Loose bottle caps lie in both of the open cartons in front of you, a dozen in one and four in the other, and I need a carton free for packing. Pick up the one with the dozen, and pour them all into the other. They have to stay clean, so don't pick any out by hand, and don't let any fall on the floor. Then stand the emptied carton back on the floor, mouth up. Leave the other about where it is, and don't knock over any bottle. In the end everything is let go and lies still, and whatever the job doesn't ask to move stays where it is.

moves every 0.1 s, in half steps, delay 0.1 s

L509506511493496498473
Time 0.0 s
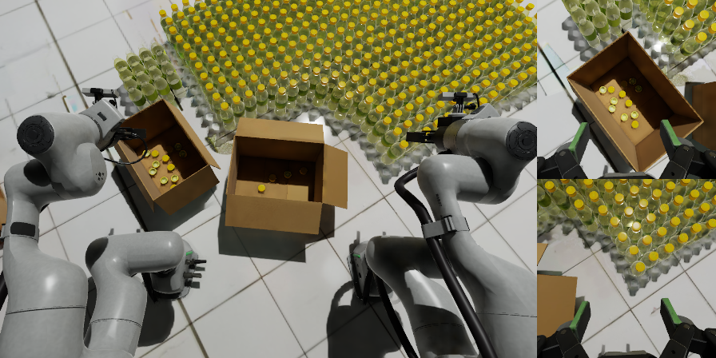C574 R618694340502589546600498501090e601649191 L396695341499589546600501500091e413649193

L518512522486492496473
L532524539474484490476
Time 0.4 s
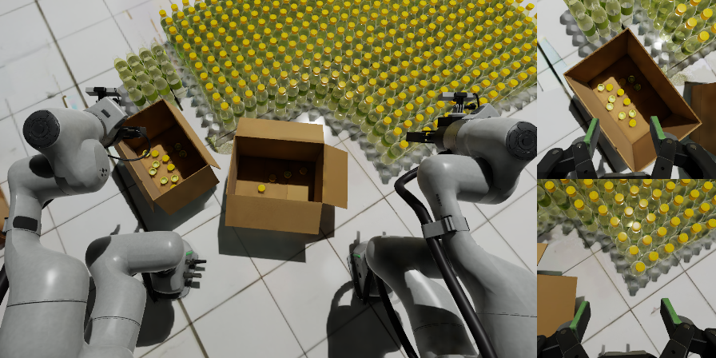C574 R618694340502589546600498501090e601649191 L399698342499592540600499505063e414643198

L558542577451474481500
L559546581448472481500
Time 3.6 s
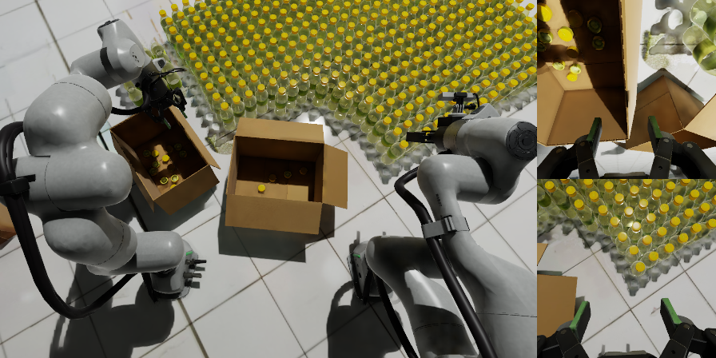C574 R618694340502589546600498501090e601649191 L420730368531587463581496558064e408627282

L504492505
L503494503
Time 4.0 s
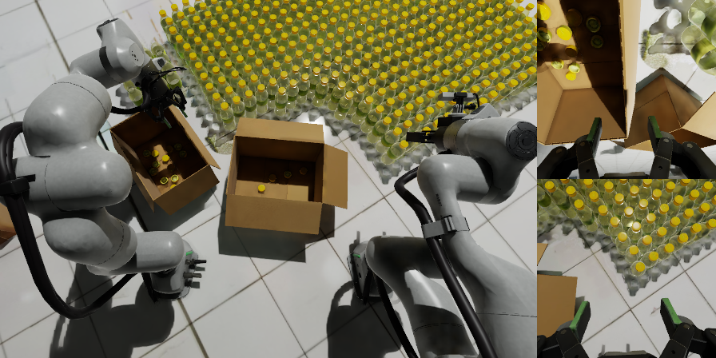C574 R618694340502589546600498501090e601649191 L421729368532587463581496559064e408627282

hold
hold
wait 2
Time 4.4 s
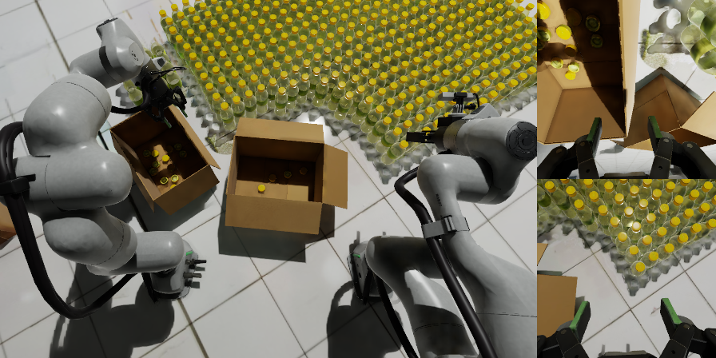C574 R618694340502589546600498501090e601649191 L421729369532587462581496559064e408627282

hold
hold
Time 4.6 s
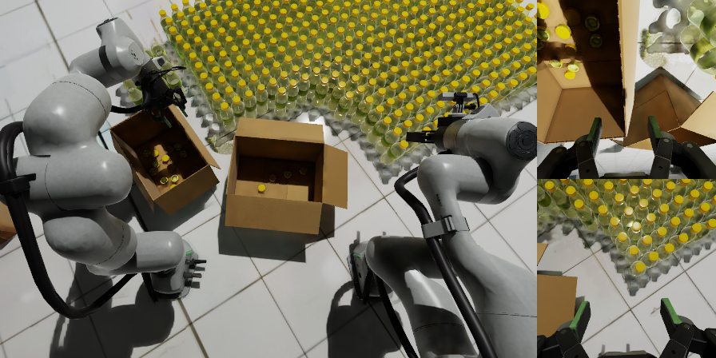C574 R618694340502589546600498501090e601649191 L421729369532587462581496559064e408627282

hold
hold
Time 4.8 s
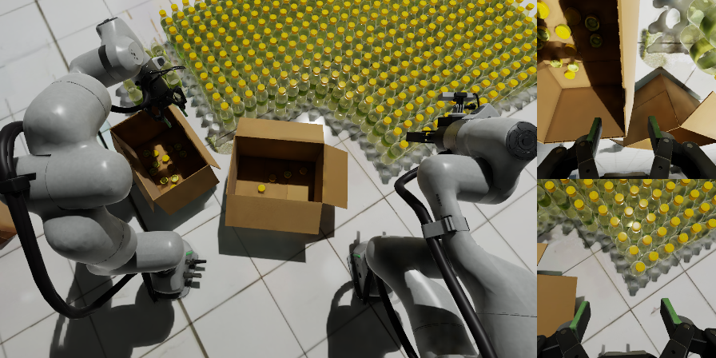C574 R618694340502589546600498501090e601649191 L421729369532587462581496559064e408628283

hold
L500526497
L502552496
L502578496
L503596497
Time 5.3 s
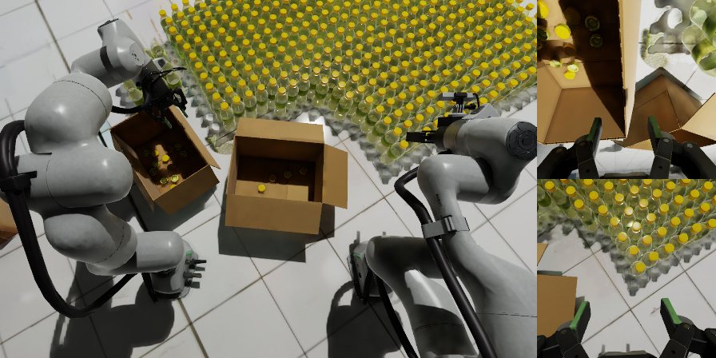C574 R618694340502589546600498501090e601649191 L421733369533586461580497560064e407628285

L503588497
L503576497
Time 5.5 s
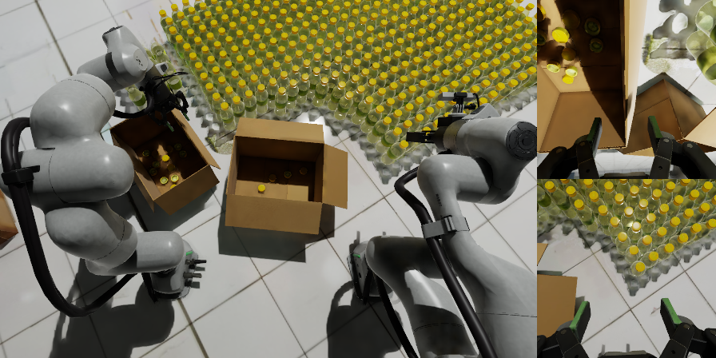C574 R618694340502589546600498501090e601649191 L421739369533586461579497561064e407629287

L504554499504506499500
L504540499506506501500
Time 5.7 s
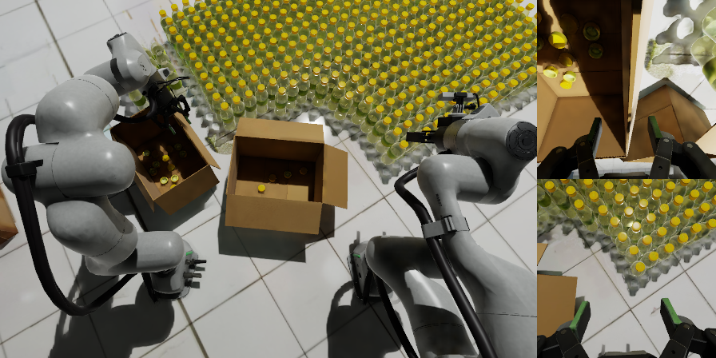C574 R618694340502589546600498501090e601649191 L421744368533585460579498561064e407630289

L506526501507506499460
L506518501507506499460
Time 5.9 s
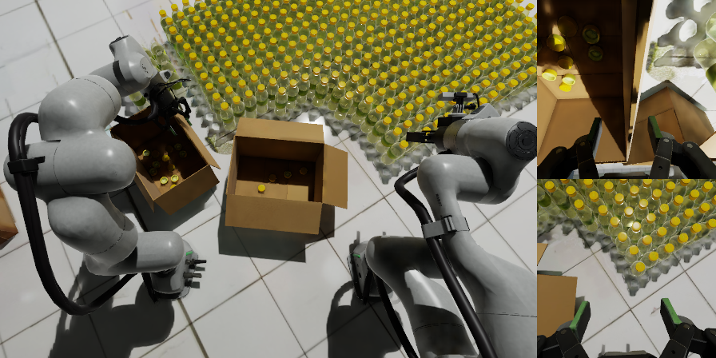C574 R618694340502589546600498501090e601649191 L421746369533585460579498561060e407631290

L506512498507506499460
L506510498507506499460
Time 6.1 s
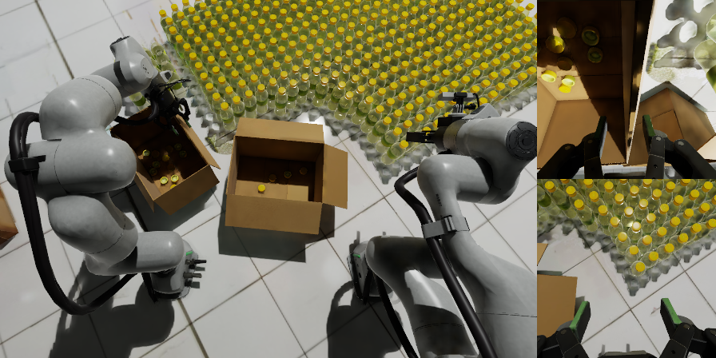C574 R618694340502589546600498501090e601649191 L421746369533585460580498560042e407631291

L506510498507504499460
L506510498507504499468
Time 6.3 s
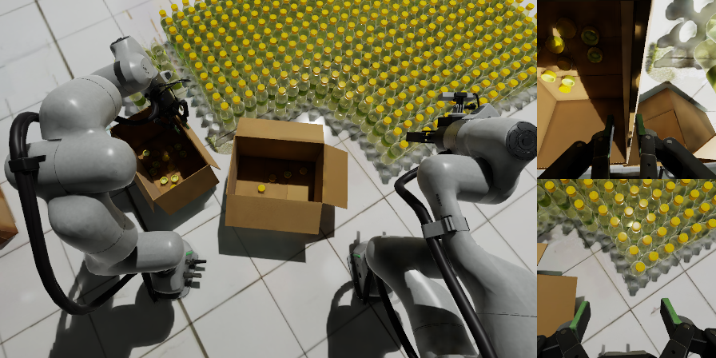C574 R618694340502589546600498501090e601649191 L421746369533585460580498561023e407631291

L503510497506506501477
L501510494506506501486
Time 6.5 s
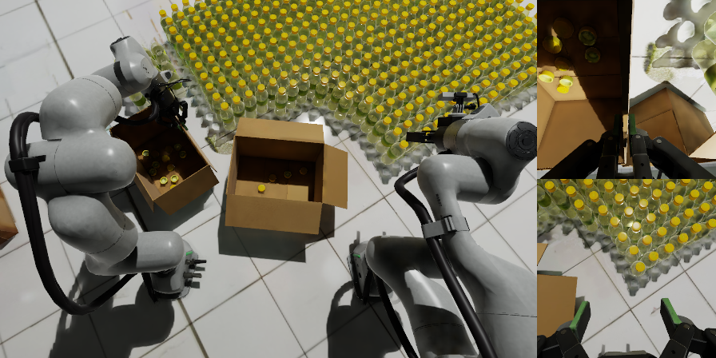C574 R618694340502589546600498501090e601649191 L421746369534585460579497561009e407631291

L501510494506506501491
L501510494506506501491
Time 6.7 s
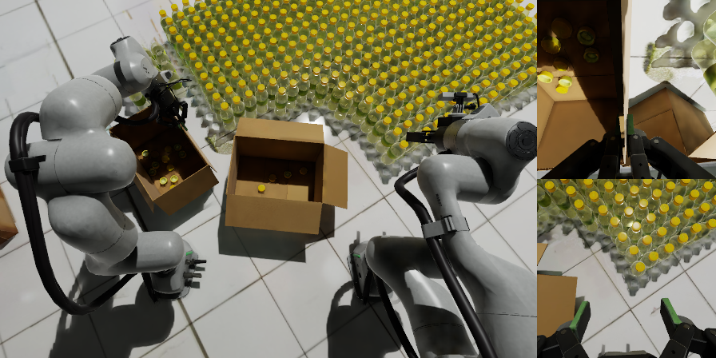C574 R618694340502589546600498501090e601649191 L421746369534585460579497561009e407631291

L501510494506506501491
L501510494506506501491
L501510494506506501491
L501510494506504501491
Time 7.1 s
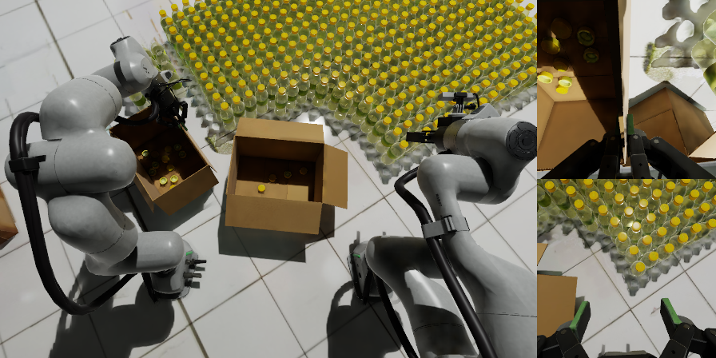C574 R618694340502589546600498501090e601649191 L421746369534585460580496560009e407631291

L501510494504504502491
L501486494
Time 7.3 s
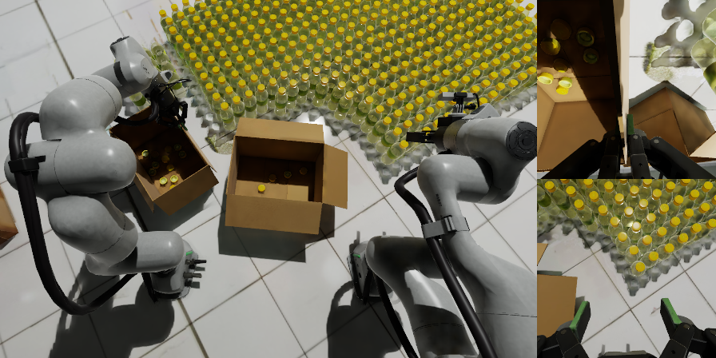C574 R618694340502589546600498501090e601649191 L421746369534586461580496559009e407631290

L501464494
L501422494
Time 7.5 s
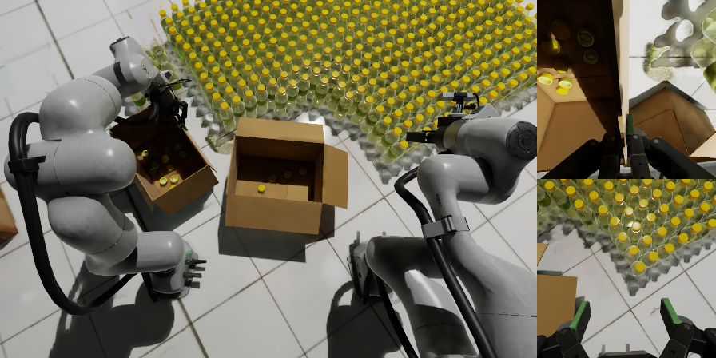C574 R618694340502589546600498501090e601649191 L421746369534586461580496559009e407631290

L501382494
L499342493
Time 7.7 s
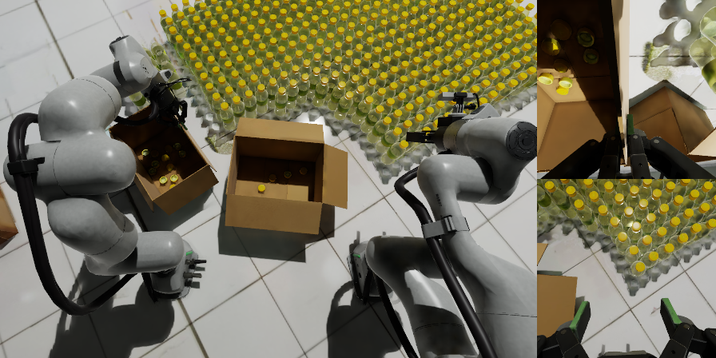C574 R618694340502589546600498501090e601649191 L422742369534586461581495559009e407630288

L498320491
L495360491
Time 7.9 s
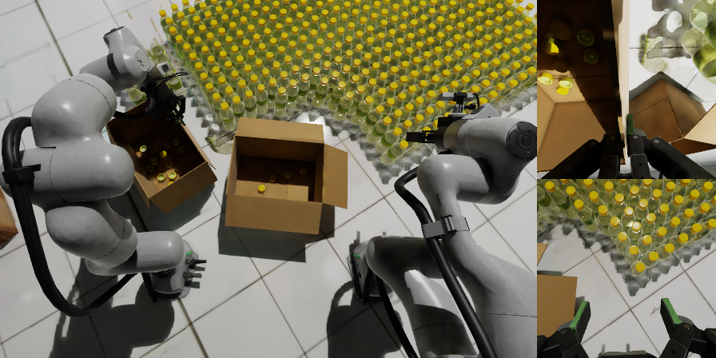C574 R618694340502589546600498501090e601649191 L422731370534586462582493557009e408628284

L491362492498496507491
L490362490495496507491
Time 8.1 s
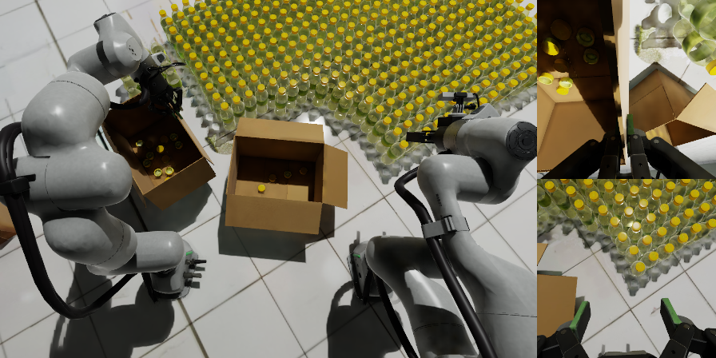C574 R618694340502589546600498501090e601649191 L423721370534587463582492557009e408627281

L488344492495496507491
L486330493495496507491
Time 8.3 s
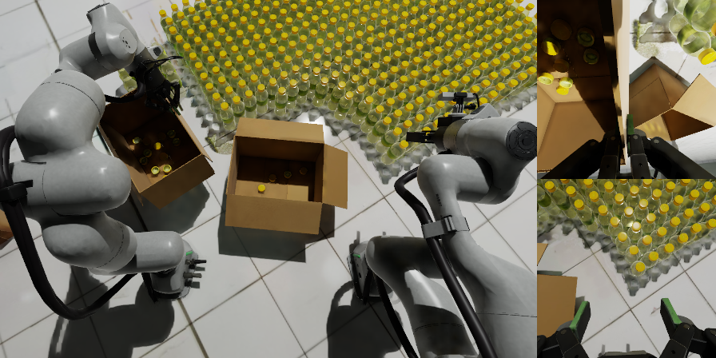C574 R618694340502589546600498501090e601649191 L423713369534586463582492557009e408626279

L486336493495496507491
L486350493495496507491
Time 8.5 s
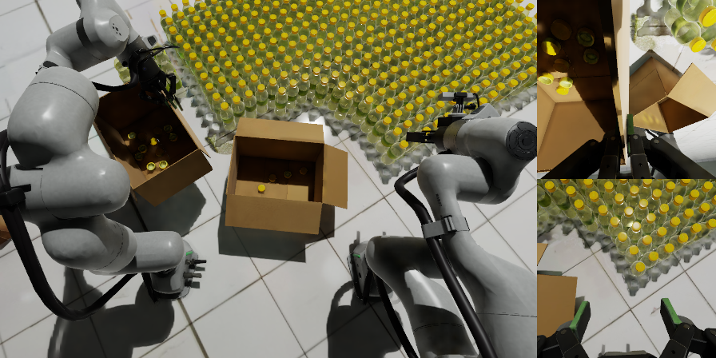C574 R618694340502589546600498501090e601649191 L423701369534586463582492557009e408626277

L488396495495496507491
L488436495494496505491
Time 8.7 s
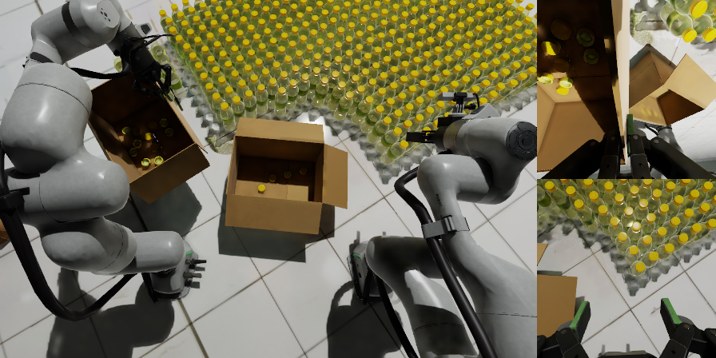C574 R618694340502589546600498501090e601649191 L423693369534587463582492557009e408625277

L489464493492494506491
L489476493492494506491
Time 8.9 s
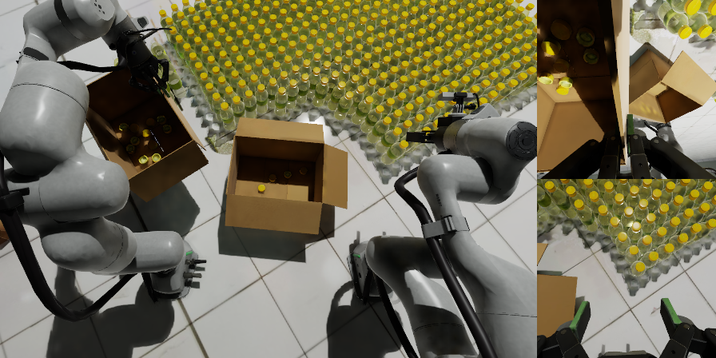C574 R618694340502589546600498501090e601649191 L423691369534587464582492557009e408625277

L489480493492494506491
L489480493494496505491
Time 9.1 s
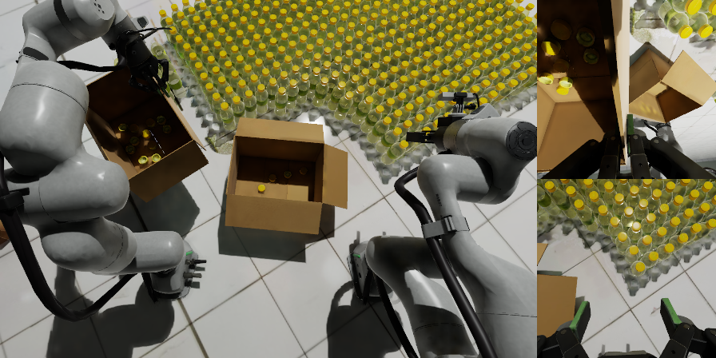C574 R618694340502589546600498501090e601649191 L423691369534587463582492557009e408625277

L489480493494496505491
L489480493494496505491
L489478493494496505491
L489480493494496505491
L489480493494496505491
L489480493494496505491
L489480493494496505491
L489480493494496505491
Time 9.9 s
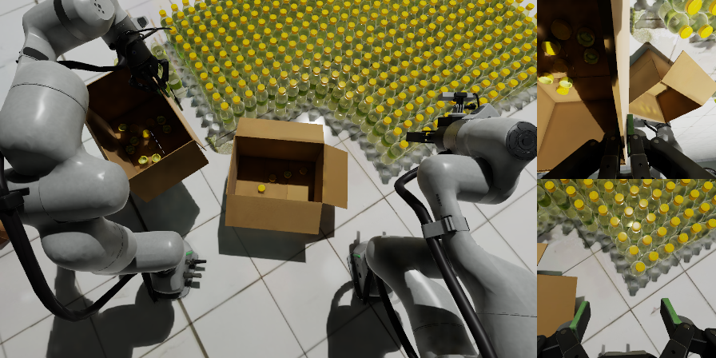C574 R618694340502589546600498501090e601649191 L423691369534587463582493557009e408625277

L489480496494496505491
L492486499
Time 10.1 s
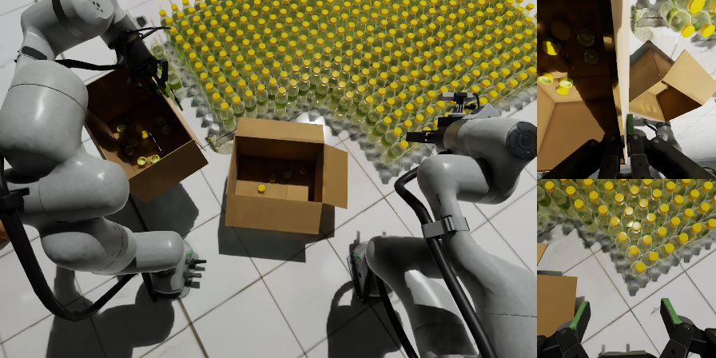C574 R618694340502589546600498501090e601649191 L422689368533586462581494558009e408625277

L494492502
L497498503
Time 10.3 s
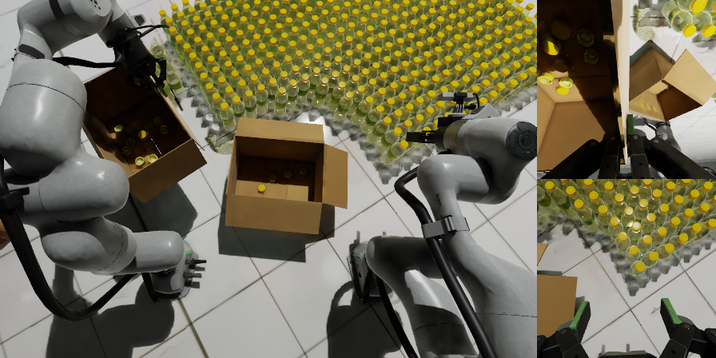C574 R618694340502589546600498501090e601649191 L422688368533586462581495559009e408625277

hold
hold
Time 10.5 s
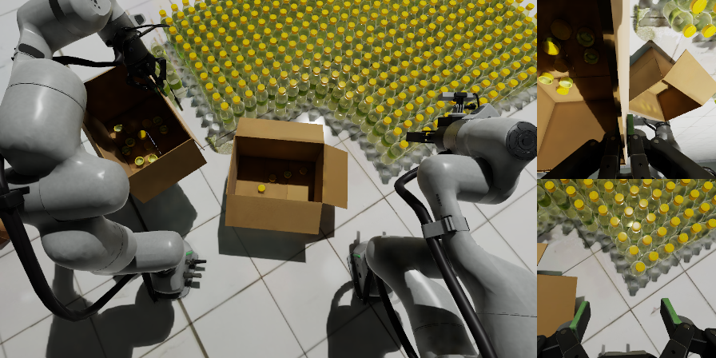C574 R618694340502589546600498501090e601649191 L421688368533586462581495559009e408626277

hold
hold
hold
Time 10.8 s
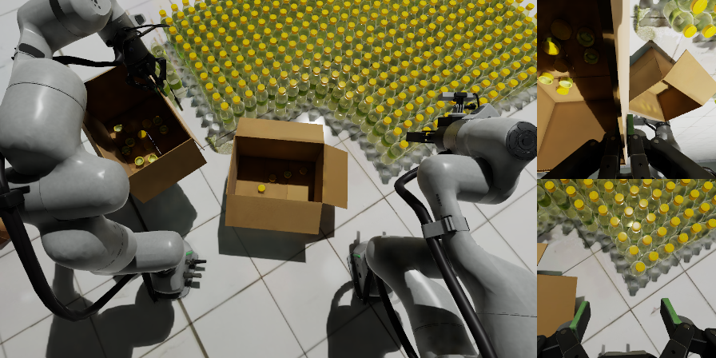C574 R618694340502589546600498501090e601649191 L421688368533586461581496559009e408626278

hold
hold
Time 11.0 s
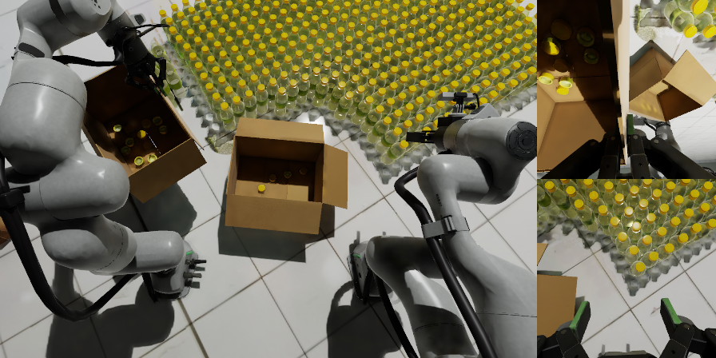C574 R618694340502589546600498501090e601649191 L421688368532586461581496559009e408626278

hold
hold
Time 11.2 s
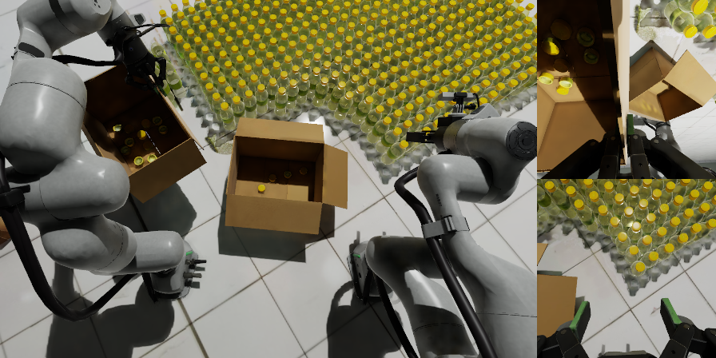C574 R618694340502589546600498501090e601649191 L421688369532587461581496559009e408626278

L513482497507504505491
L526462494512508508491
L554434490523514515491
L576412482532520520491
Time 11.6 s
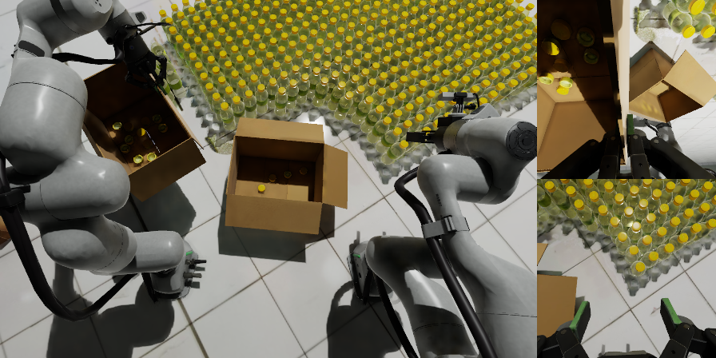C574 R618694340502589546600498501090e601649191 L423685369529588463583496556009e409625276

L599400475539524522491
L613400474545524523491
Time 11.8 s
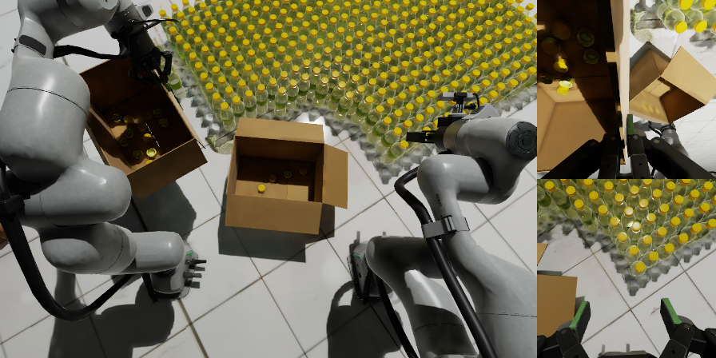C574 R618694340502589546600498501090e601649191 L430677367522592468586497551009e411624272

L609418478543522521491
L598438484540520517491
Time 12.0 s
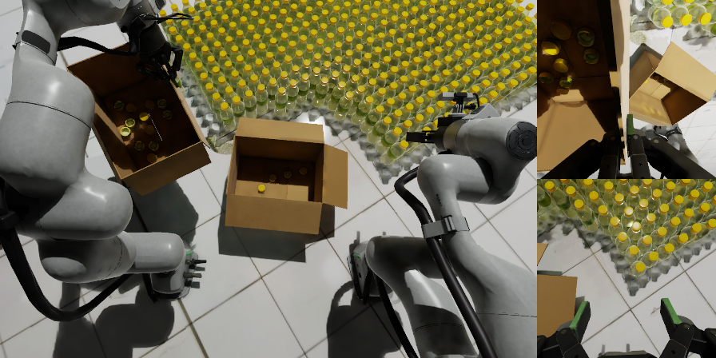C574 R618694340502589546600498501090e601649191 L439669365515596477589497545009e413623266

L588454490534518513491
L560476497526512510491
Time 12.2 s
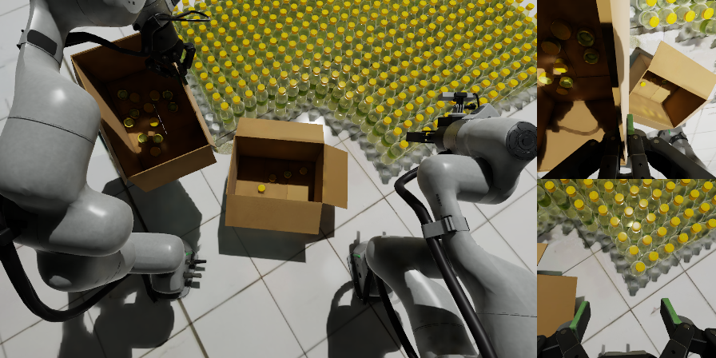C574 R618694340502589546600498501090e601649191 L446664364510598484592497540009e414623262

L562482500525512508491
L568482501528512508491
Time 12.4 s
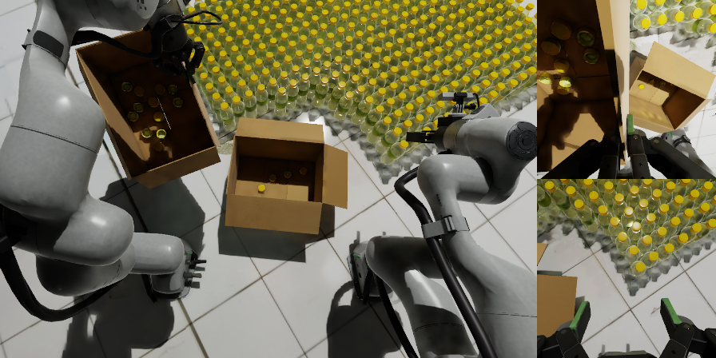C574 R618694340502589546600498501090e601649191 L451662363507599488593497537009e415622260

L582476499530514509491
L567480496526512507491
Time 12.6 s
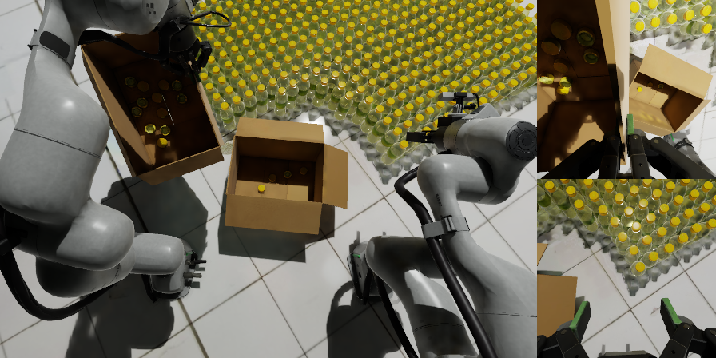C574 R618694340502589546600498501090e601649191 L456661363505600493594497534009e415622259

L571480495526514507491
L574480496529514507491
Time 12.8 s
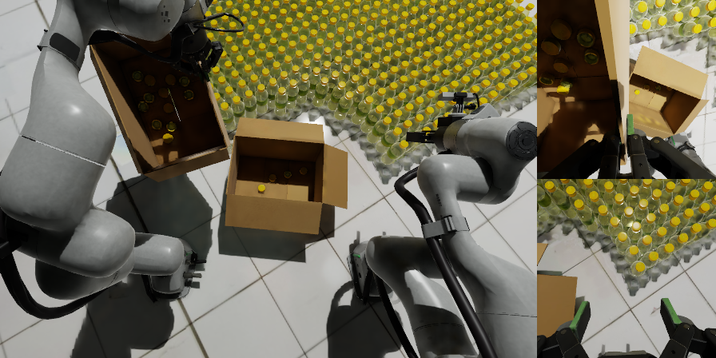C574 R618694340502589546600498501090e601649191 L461659362503600498595497531009e416622258

L587480498532516507491
L571486498528512506491
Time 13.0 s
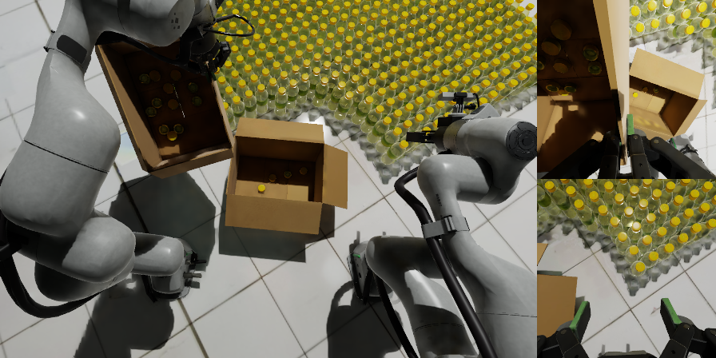C574 R618694340502589546600498501090e601649191 L467657362501600504596497528009e417622256

L574488496528512506491
L576488497528514506491
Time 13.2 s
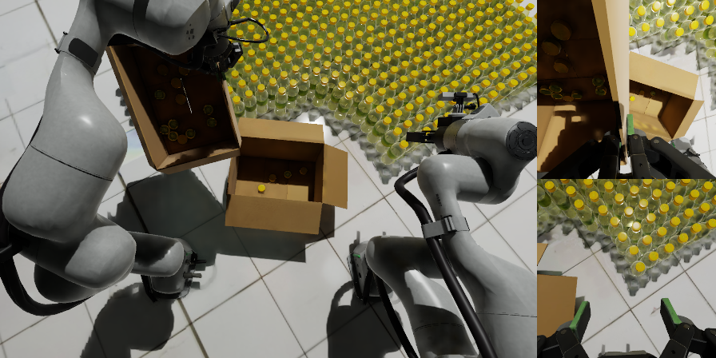C574 R618694340502589546600498501090e601649191 L473656362500600509597497525009e418622255

L587488498531516506491
L571492498527512504491
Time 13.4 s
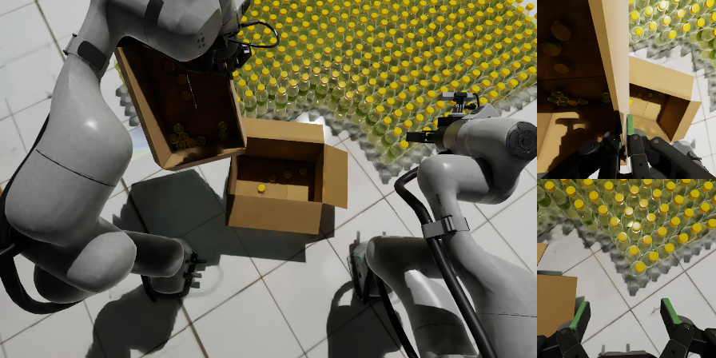C574 R618694340502589546600498501090e601649191 L479655361499599515597498522009e418622255

L576496497529512504491
L578498498529514504491
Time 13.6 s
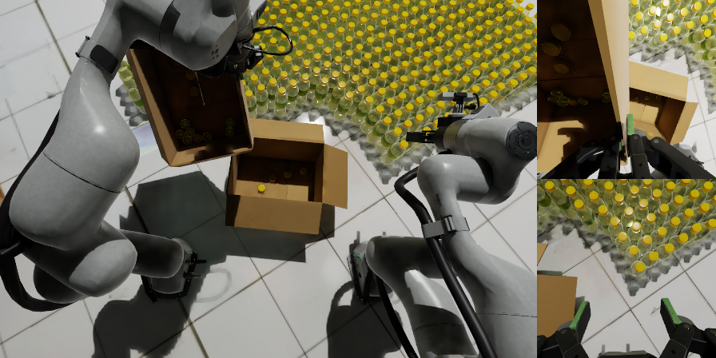C574 R618694340502589546600498501090e601649191 L484654361499598520598497520009e419622254

L588498497534516506491
L571500495527514504491
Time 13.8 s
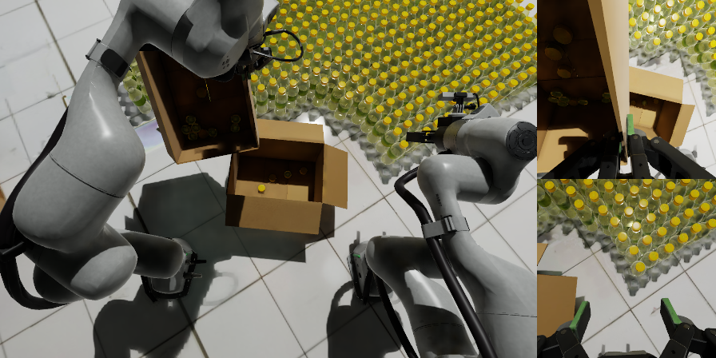C574 R618694340502589546600498501090e601649191 L490653361498597526599498517009e420622254

L576504494528514503491
L581506498531514503491
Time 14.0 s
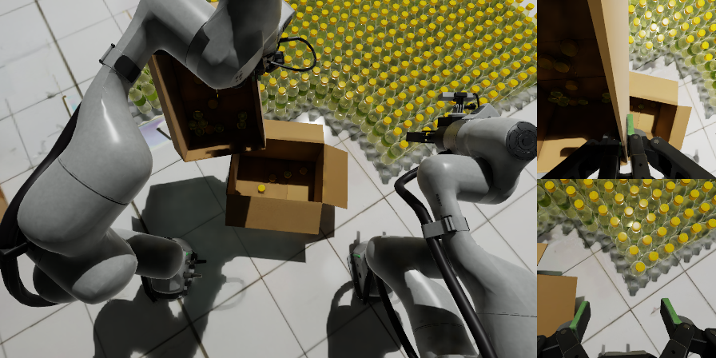C574 R618694340502589546600498501090e601649191 L496653359498595531599498514009e420622253

L591508497534516503491
L577508496528514503491
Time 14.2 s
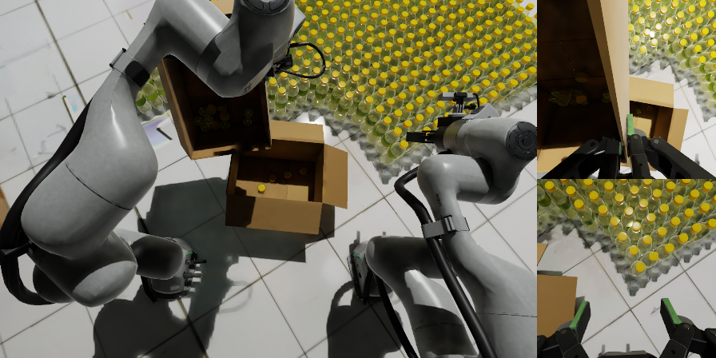C574 R618694340502589546600498501090e601649191 L501653359498593538599498511009e421623252

L580510493531514503491
L584512495534514503491
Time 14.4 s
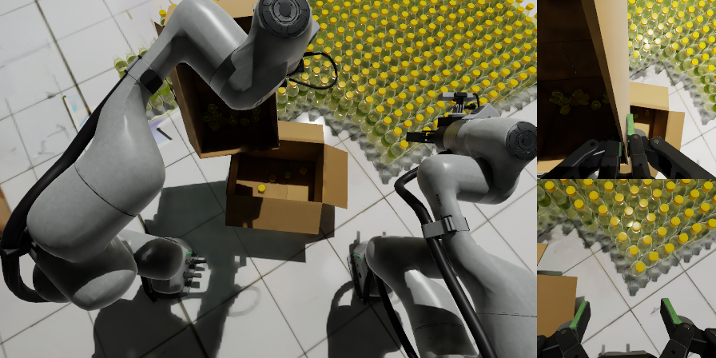C574 R618694340502589546600498501090e601649191 L507653358498590543600498509009e422623252

L596512494538516502491
L576512492528514503491
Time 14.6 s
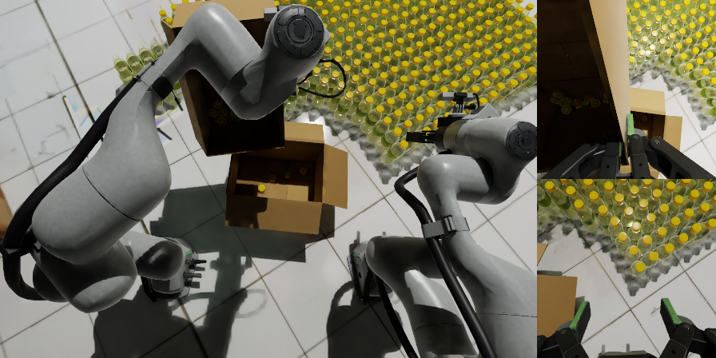C574 R618694340502589546600498501090e601649191 L513653358498586550600498507009e422623251

L578514488530516501491
L581512485535516502491
